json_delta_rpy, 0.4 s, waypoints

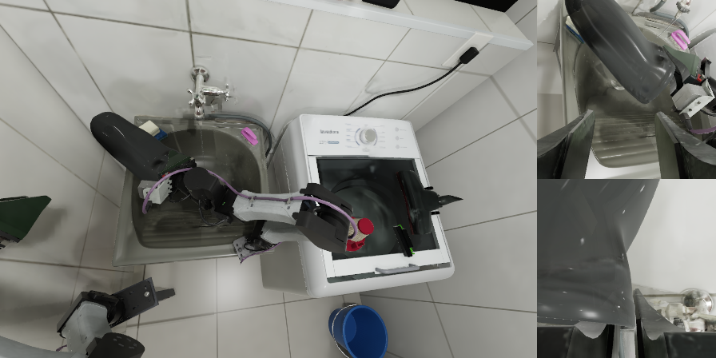R 310 -43 189, 88 44 -17, 28 -20 94, 9. L 214 207 330, 76 -60 -25, -46 -77 45, 50. Camera -50 -39 783, 29 -36 -89, -43 -88 22

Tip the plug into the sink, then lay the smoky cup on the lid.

{"right": {"position": {"x": 0.2, "y": -10.3, "z": 31.3}, "rotation": {"roll": 5.0, "pitch": -9.5, "yaw": 2.0}, "grip": 0.00}, "left": {"position": {"x": 0.0, "y": -0.1, "z": 0.1}, "grip": 0.58}}
